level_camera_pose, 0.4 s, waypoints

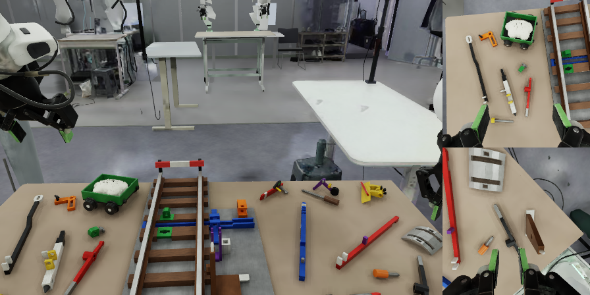R 438 404 518, 1 100 0, 67 -1 -74, 25. L -333 248 563, 1 89 45, 100 0 -2, 82. Camera 557, 0 43 90, 100 1 0
R609601380501600500567499426025 L417562391501589545600500498082

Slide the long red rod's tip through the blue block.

R593623406503600496563495422025
